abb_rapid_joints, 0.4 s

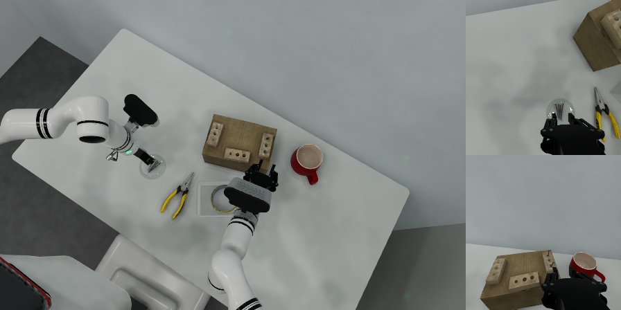R joints 28 85 -147 -100 -18 52 93, 486 -205 170, 85 9 -53, 11 -99 2, 29. L joints -58 -97 132 72 -59 -79 -43, 365 126 87, 10 -2 -100, -24 -97 0, 29. Camera 258 -222 986, 25 13 -96, 49 -87 1
T_ROB_R: MoveAbsJ [27.5,84.7,-147.1,-100.5,-17.8,51.9,92.5], vmax, fine, tool0;
T_ROB_R: g_MoveTo 28.8;
T_ROB_L: MoveAbsJ [-58.4,-97.4,132.1,72.2,-59.1,-79.2,-43.2], vmax, fine, tool0;
T_ROB_L: g_MoveTo 29.1;

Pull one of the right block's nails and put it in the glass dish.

T_ROB_R: MoveAbsJ [23.9,99.9,-144.6,-81.9,-42.6,46.2,104.0], vmax, fine, tool0;
T_ROB_R: g_MoveTo 29.0;
T_ROB_L: MoveAbsJ [-49.7,-85.9,129.7,88.3,-58.3,-81.6,-49.0], vmax, fine, tool0;
T_ROB_L: g_MoveTo 29.0;
